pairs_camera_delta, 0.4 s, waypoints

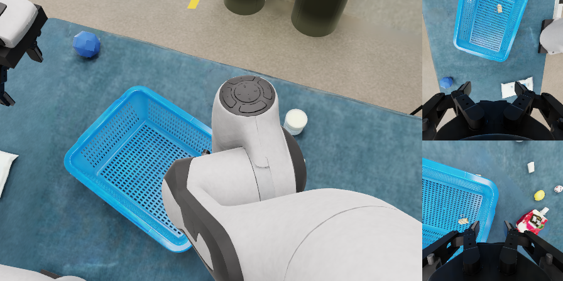R 46 82 775, 1 42 91, 94 30 -15, 48. L -319 -104 661, -1 41 91, -34 86 -39, 85. Camera 892, 0 -42 -91

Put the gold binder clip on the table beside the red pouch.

R: position x=-114 y=+16 z=+30 rotation rx=+0.0 ry=-5.0 rz=-9.9 grip=+1 | L: position x=+0 y=+0 z=+0
